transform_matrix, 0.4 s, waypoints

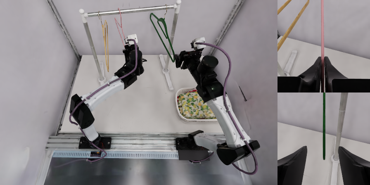R 356 -182 427, 95 32 -1, 32 -95 -1, 50. L 434 90 383, 95 32 0, 32 -95 0, 4. Camera -166 12 960, 49 2 -87, 1 -100 -2
right matrix: 0.012 0.317 0.948 0.356 -0.010 -0.948 0.317 -0.182 1.000 -0.013 -0.009 0.427; gripper: 0.050
left matrix: 0.002 0.318 0.948 0.434 0.001 -0.948 0.318 0.090 1.000 0.000 -0.002 0.383; gripper: 0.004

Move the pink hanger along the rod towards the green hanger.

right matrix: 0.012 0.317 0.948 0.356 -0.009 -0.948 0.317 -0.182 1.000 -0.013 -0.009 0.427
left matrix: 0.002 0.288 0.958 0.441 0.005 -0.958 0.288 0.044 1.000 0.004 -0.003 0.394; gripper: 0.000
